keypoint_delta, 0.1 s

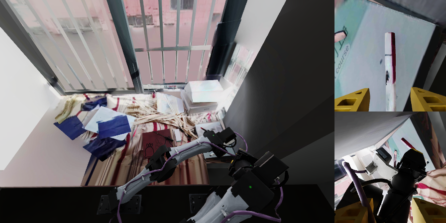R 284 559 193, 25 71 66, -42 69 -59, 35. L 286 748 315, 41 89 22, 48 0 -88, 38. Camera 821, -2 78 63, 100 2 0

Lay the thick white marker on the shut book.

R500495500493508497496500501 L495468497508496500504496508
